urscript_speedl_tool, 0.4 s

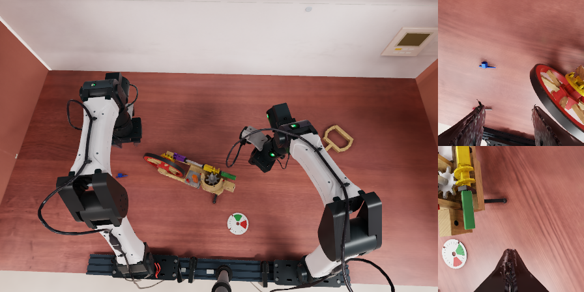R 102 803 275, -45 89 -1, 50 26 83, 0. L -287 753 318, -11 99 -10, 98 12 15, 42. Camera 934, -1 93 38, 100 1 0

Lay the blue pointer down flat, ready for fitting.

speedl(in_tool([0.000, 0.000, 0.000, 0.00, 0.00, 0.00]), a=5) # right
rq_move(255) # right
speedl(in_tool([0.018, -0.093, 0.109, -0.08, -0.28, 0.02]), a=5) # left
rq_move(140) # left
